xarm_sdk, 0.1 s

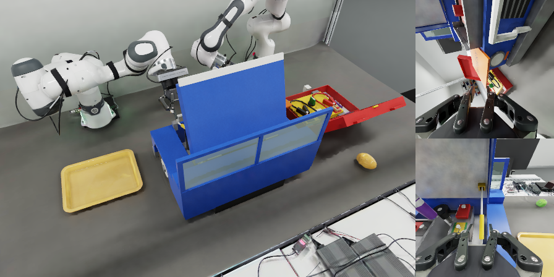R 475 -193 306, 75 0 -66, 1 -100 0, 42. L 310 254 230, 64 66 -38, -45 -8 -89, 32. Camera 1335 -459 1077, -64 29 -71, 41 91 0
right.set_servo_cartesian([475.1, -192.6, 306.5, 179.7, -48.9, 0.7])
right.set_gripper_position(418)
left.set_servo_cartesian([309.7, 254.3, 230.2, -113.1, 14.3, -50.2])
left.set_gripper_position(323)

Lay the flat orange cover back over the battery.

right.set_servo_cartesian([475.0, -192.5, 306.3, 179.7, -48.9, 0.7])
right.set_gripper_position(422)
left.set_servo_cartesian([302.9, 262.7, 214.3, -102.8, 10.2, -55.1])
